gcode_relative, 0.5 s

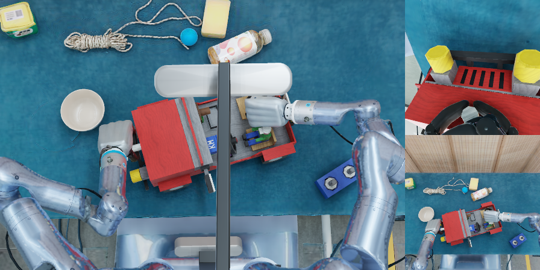R 450 -143 74, 21 -16 -96, -18 96 -20, 6, tips -26 101 103, -48 107 128, -53 87 95, -55 85 65, -70 83 53. L 321 182 105, -10 -57 -82, 96 15 -22, 6, tips 17 103 107, 42 105 132, 38 76 82, 48 75 63, 62 70 51. Camera 49 14 1346, 25 0 -97, 0 -100 0

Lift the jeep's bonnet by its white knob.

T1 G91 G1 X0.0 Y0.0 Z0.0 A0.0 B0.0 C0.0 S0.0
T2 G91 G1 X-1.3 Y-2.2 Z58.4 A10.5 B3.2 C0.4 S4.4
